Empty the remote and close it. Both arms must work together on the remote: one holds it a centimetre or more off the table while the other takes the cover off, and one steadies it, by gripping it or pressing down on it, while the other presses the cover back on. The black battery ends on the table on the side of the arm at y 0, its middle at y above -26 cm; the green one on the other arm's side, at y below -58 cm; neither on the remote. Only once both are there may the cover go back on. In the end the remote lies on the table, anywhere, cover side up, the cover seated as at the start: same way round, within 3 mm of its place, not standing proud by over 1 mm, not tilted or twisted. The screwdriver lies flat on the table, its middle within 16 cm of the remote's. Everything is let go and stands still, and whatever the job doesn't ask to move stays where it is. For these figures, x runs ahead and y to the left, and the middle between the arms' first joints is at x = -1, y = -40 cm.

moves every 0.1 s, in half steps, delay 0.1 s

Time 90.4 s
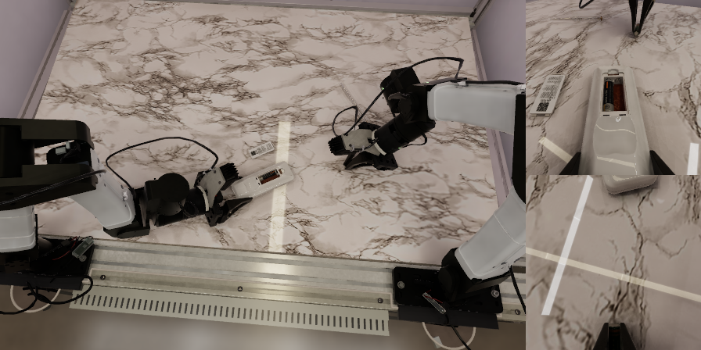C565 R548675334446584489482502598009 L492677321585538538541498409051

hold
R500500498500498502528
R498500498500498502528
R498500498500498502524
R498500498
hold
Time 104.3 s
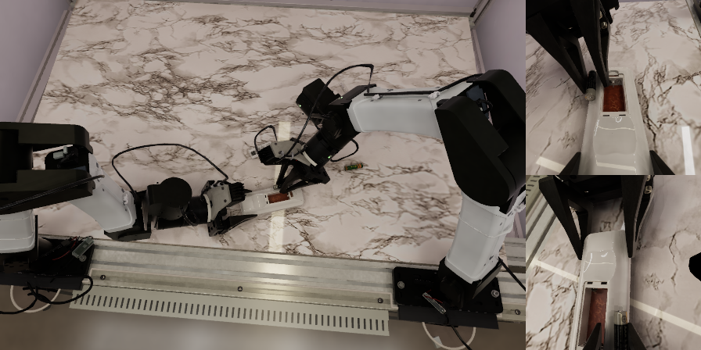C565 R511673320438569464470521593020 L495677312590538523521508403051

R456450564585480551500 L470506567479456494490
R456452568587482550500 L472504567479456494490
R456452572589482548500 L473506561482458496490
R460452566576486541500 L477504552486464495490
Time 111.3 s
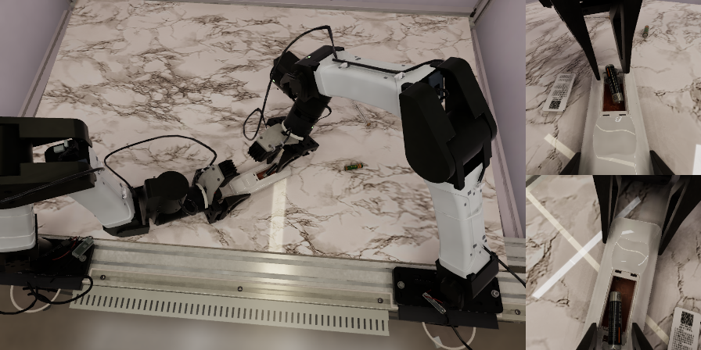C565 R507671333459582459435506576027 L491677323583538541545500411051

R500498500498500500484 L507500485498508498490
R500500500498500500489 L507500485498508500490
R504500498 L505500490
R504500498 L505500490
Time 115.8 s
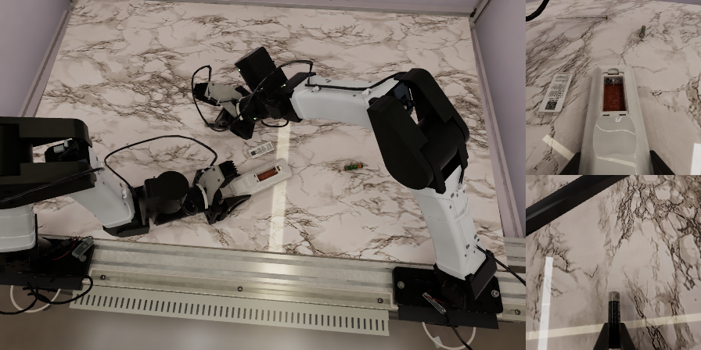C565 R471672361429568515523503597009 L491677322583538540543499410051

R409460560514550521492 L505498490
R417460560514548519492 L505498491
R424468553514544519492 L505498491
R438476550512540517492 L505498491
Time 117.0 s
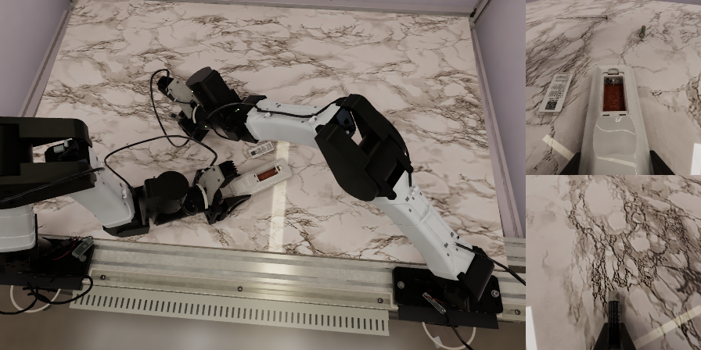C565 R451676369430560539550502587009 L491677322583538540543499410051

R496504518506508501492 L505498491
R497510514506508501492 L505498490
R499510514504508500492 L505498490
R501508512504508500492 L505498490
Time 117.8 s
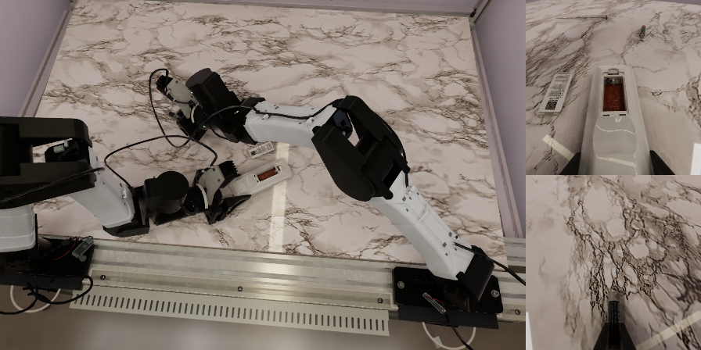C565 R450676370428557540550502586009 L491677322583538540543499410051

R505508510502508496492 L505498490
R505508508502508496492 L505498490
R507508505500506496492 L505498490
R506508503 L505498491
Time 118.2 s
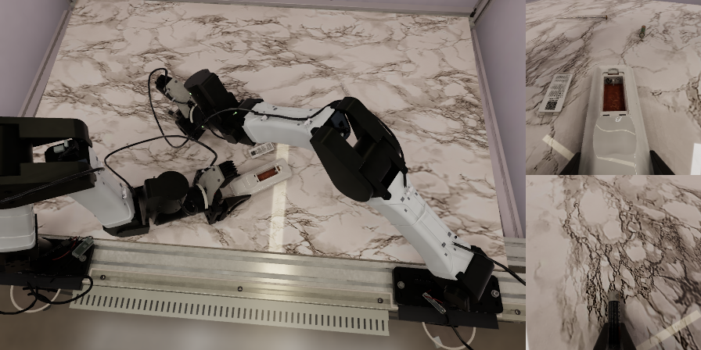C565 R449676370430557543552501585009 L491677322583538540543499410051

R508508503 L505498491
R506508501 L505498490
R506508499 L505498490
R504508498 L505498490
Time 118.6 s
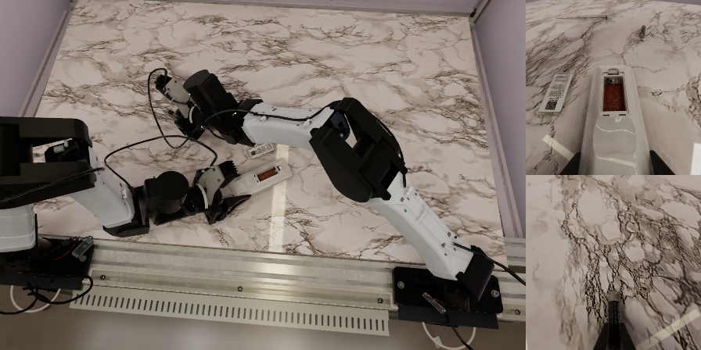C565 R449676371430557543553500585009 L491677322583538540543499410051

R504508498 L505498491
R504508498 L505498491
R504508498 L505498491
R504508498 L505498490
R504508498 L505498490
R504508498 L505498490
R504508498 L505498491
R504506498 L505498491
R504506498 L505498491
R504506498 L505498490
R504508498 L505498490
R504506498 L505498490
R502506498 L505498491
R502504498 L505498490
R502504498500500500528 L505498490
R502504498500500500528 L505498490
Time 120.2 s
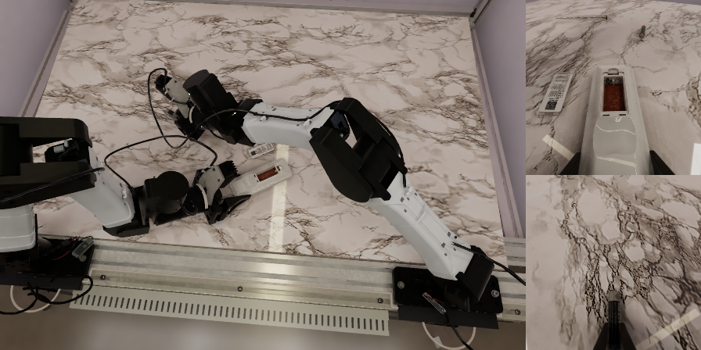C565 R450676370430557543553500585010 L491677322583538540543499410051

R500502498500500500524 L505498490
R498500496 L505498490
R497500494 L505498490
R497500494 L505498490
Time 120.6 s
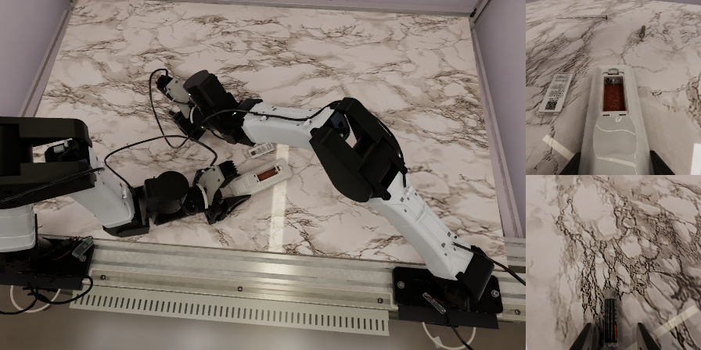C565 R450677371432558544554500584035 L491677322583538540543499410051

R498500496 L505498490
R498492496 L505498491
R498486496 L505498491
R498460496 L505498491
R498438496 L505498490
R525432488500484500505 L505498490
R553428481502470502505 L505498490
R555428481505466506500 L505498490
R563422490507460509500 L505498490
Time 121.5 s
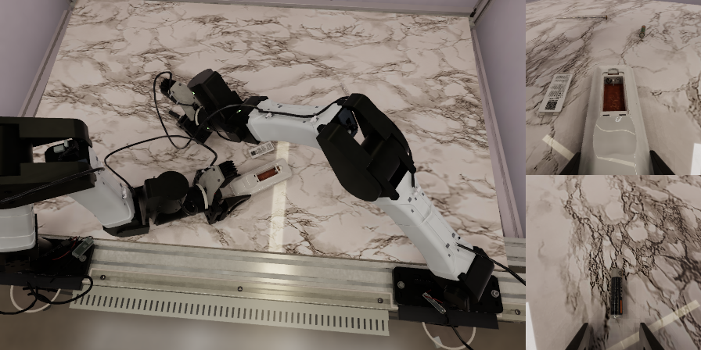C565 R458677366432565535548502588039 L491677322583538540543499410051

R560418493511454515500 L505498490
R547416490514456517500 L505498491
R551412487516452517500 L505498491
R551406485516450519500 L505498490
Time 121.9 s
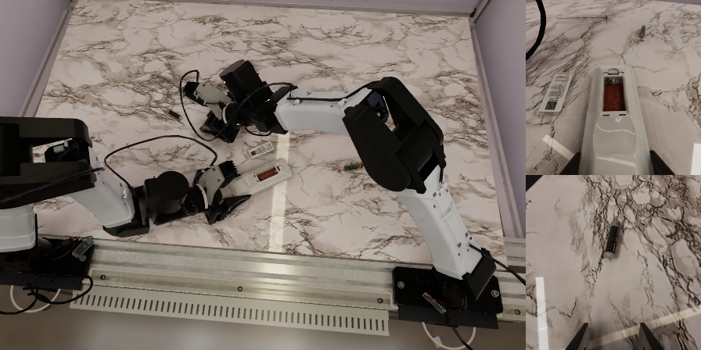C565 R470677364428566521533506594039 L491677322583538540543499410051

R543404486518454518500 L505498490
R549400486518452520500 L505498490
R551396485518448522500 L505498491
R539394486520452524500 L505498491
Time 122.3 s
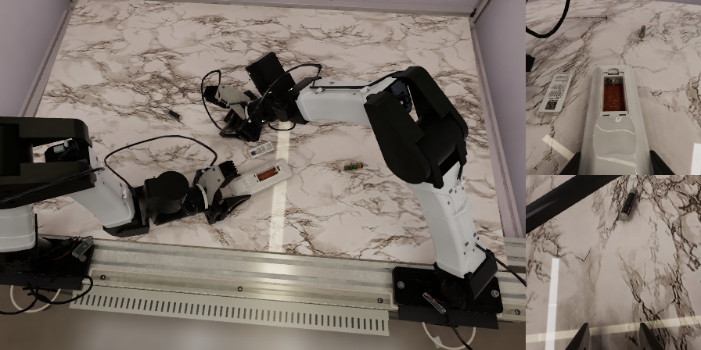C565 R481676360426567504515510598039 L491677322583538540543499410051

R547392488520448524500 L505498490
R551390483522446526500 L505498490
R541392486522450526500 L505498490
R543396488525450528500 L505498491
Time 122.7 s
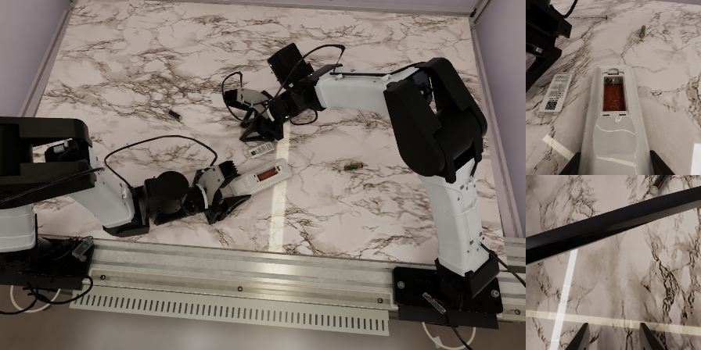C565 R491675356427567489498514599039 L491677322583538540543499410051

R541400490525448530500 L505498490
R522400498527456530500 L505498490
R518416500525464530500 L505498491
R514438499523470528500 L505498491
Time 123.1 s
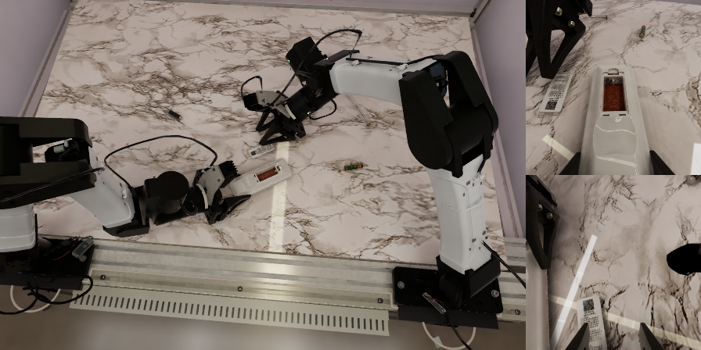C565 R501672352428565475478514597039 L491677322583538540543499410051

R512450497520474524500 L505498491
R505450506520480524500 L505498490
R501458510520484522500 L505498490
R497464512518486522500 L505498490
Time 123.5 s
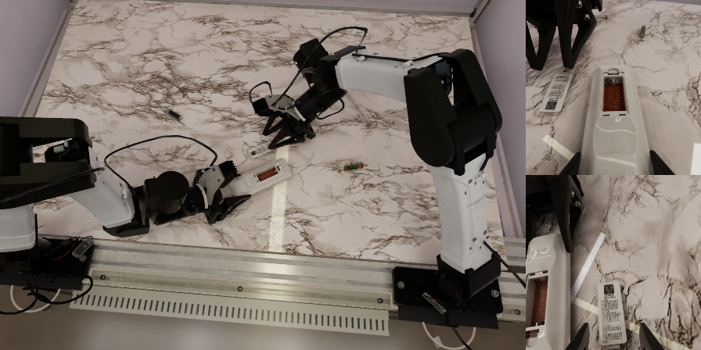C565 R505672349430564469469512594039 L491677322583538540543499410051

R497468512516486523500 L505498491
R499472512514488523500 L505498491
R499474512514490521500 L505498491
R497474512514490521500 L505498490
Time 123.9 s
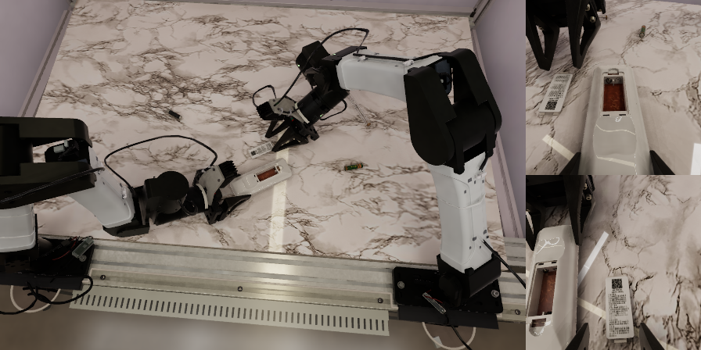C565 R506673348430563466464510593039 L491677322583538540543499410051

R495472512514490521500 L505498490
R493472517514492521500 L505498490
R490468519514494519500 L505498491
R488464521514496519500 L505498491
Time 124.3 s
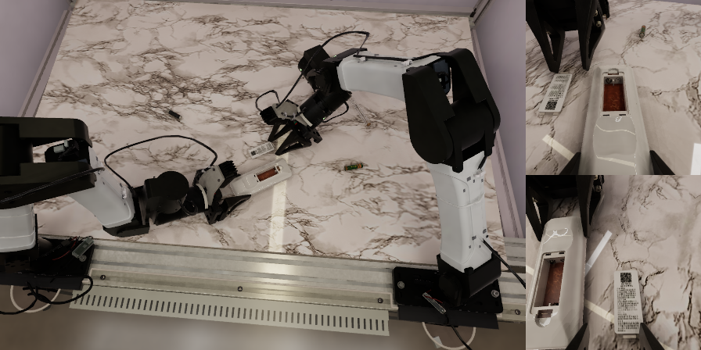C565 R508674346431563464461510592039 L491677322583538540543499410051

R486462523514498519500 L505498491
R484462524512498519500 L505498490
R484462524512498519500 L505498490
R486464523514500519500 L505498490
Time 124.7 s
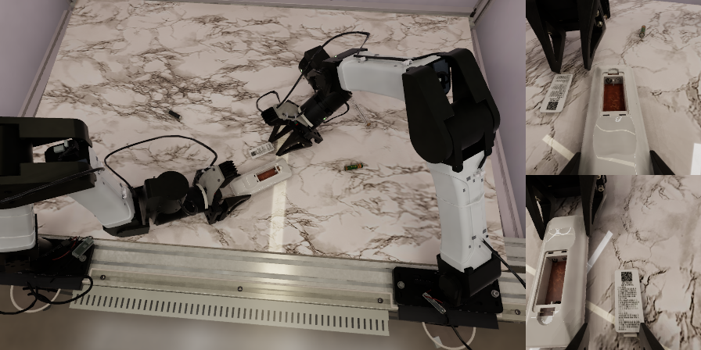C565 R508674346431562464460509591039 L491677322583538540543499410051

R486468523513500515500 L505498490
R488472521511500511500 L505498491
R491476515509500507500 L505498490
R493480511509500505500 L505498491
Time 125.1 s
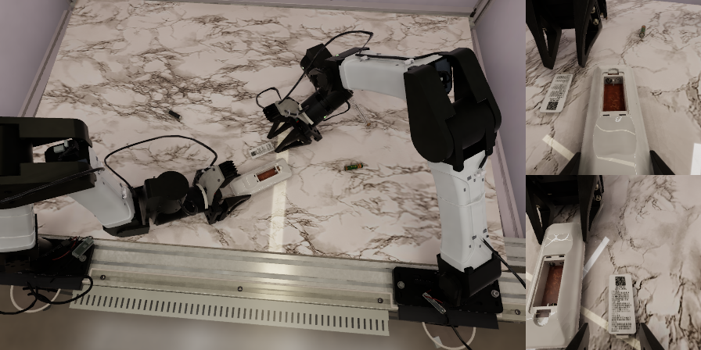C565 R507672348427559465460505591039 L491677322583538540543499410051

R497484506506500503500 L505498490
R498488504 L505498490
R500492500 L505498491
L505498490
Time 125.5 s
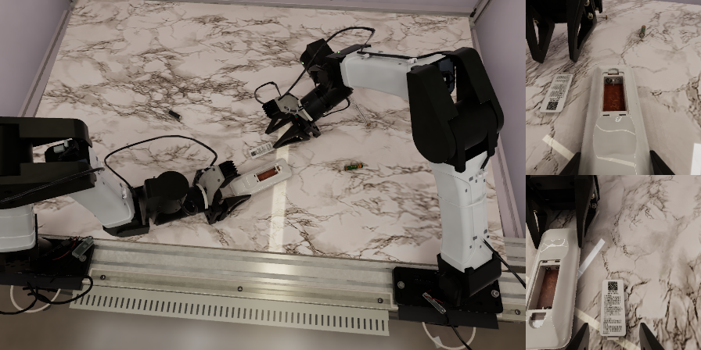C565 R506670349426559467460501592039 L491677322583538540543499410051

L505498491
R502504498 L505498491
R502504498 L505498491
R502504498 L505498490
R502504498 L505498490
R502504498 L505498490
R502504498 L505498491
R502504498 L505498491
R502504498 L505498490
L505498490
L505498490
R500512498 L505498491
R498520496 L505498491
R498522496 L505498491
R495526494 L505498490
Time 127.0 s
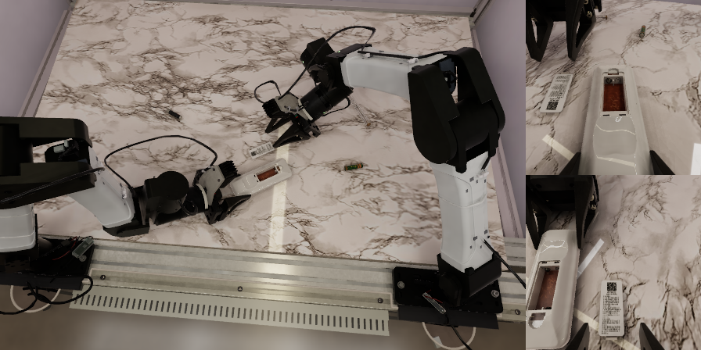C565 R506670349426558467460500592039 L491677322583538540543499410051

R493530495 L505498490
R493534493 L505498490
R493536491 L505498491
R491540489494500497500 L505498490
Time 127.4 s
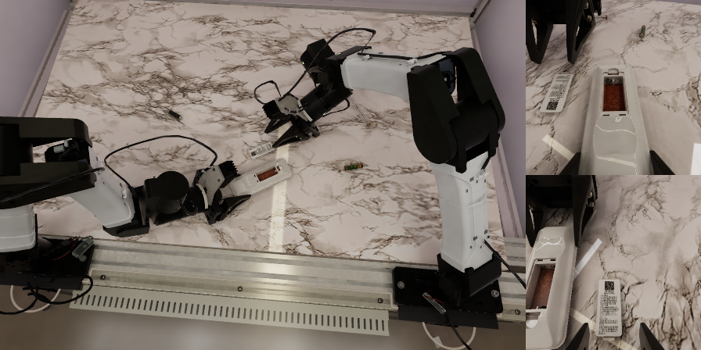C565 R506671350425558468460498592039 L491677322583538540543499410051

R493540489493500495500 L505498490
R493540489491500495500 L505498491
R495540488491500495500 L505498491
R495540486491500493500 L505498490
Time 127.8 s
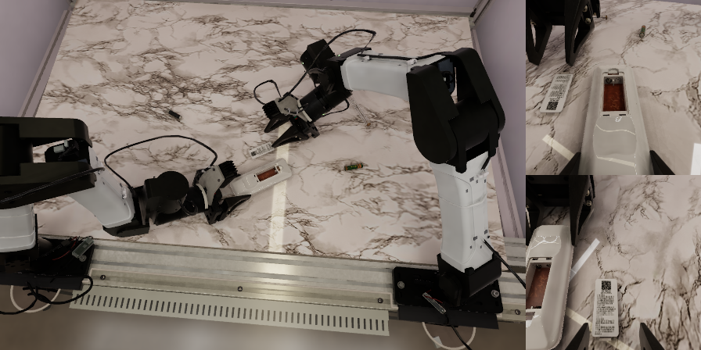C565 R505672350425558469460497592039 L491677322583538540543499410051

R497540486489500493500 L505498490
R497540484489500493500 L505498491
R497540484489500493500 L505498490
R497538484489500493500 L505498491
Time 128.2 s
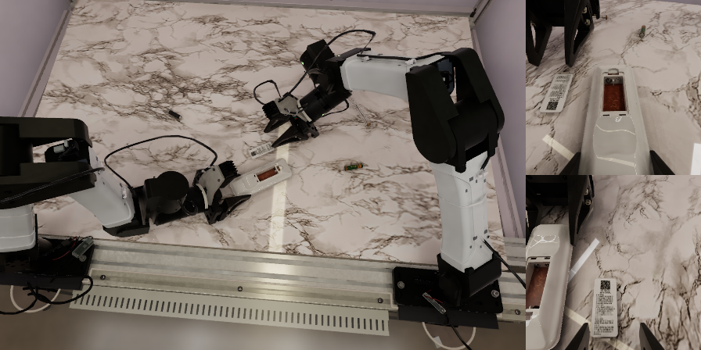C565 R505672350425558469460497592039 L491677322583538540543499410051

R497534486491500495500 L505498490
R499522490496500496500 L505498491
R500508498 L505498491
R500498504 L505498491
